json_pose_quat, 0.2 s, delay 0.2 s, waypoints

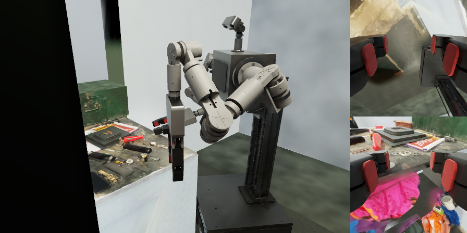R 445 -280 29, 95 4 -30, 6 -100 6, 106. L 377 431 150, -1 -1 -100, -2 -100 1, 106. Camera 459 1214 656, -10 -93 -34, -99 10 0
{"right": {"position": [0.445, -0.280, 0.029], "rotation": [0.006, 0.804, 0.040, 0.593], "gripper": 0.106}, "left": {"position": [0.377, 0.431, 0.150], "rotation": [0.003, 1.000, -0.011, -0.006], "gripper": 0.106}}

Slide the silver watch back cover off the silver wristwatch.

{"right": {"position": [0.436, -0.268, 0.027], "rotation": [0.003, 0.808, 0.045, 0.588]}, "left": {"position": [0.378, 0.431, 0.150], "rotation": [0.003, 1.000, -0.012, -0.006]}}
